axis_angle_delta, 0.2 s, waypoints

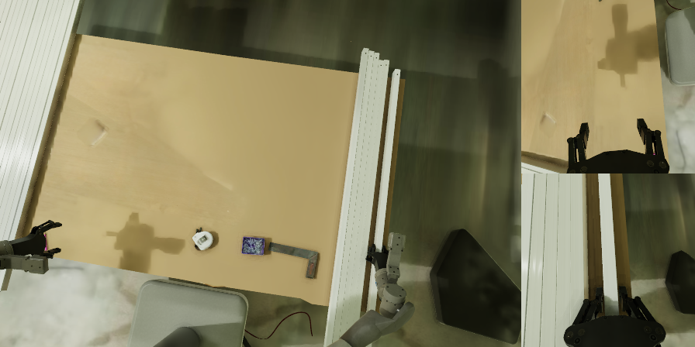R 483 -619 28, 59 1 -80, 1 -100 0, 25. L 333 328 183, 38 -47 -80, -91 -3 -42, 71. Camera 360 -260 1466, 20 4 -98, 18 -98 0

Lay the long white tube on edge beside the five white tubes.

right position: -0.9 0.1 2.5; rotation: 0.05 -1.00 0.01 3.1
left rotation: 0.66 0.74 -0.11 0.1; gripper: 7.2
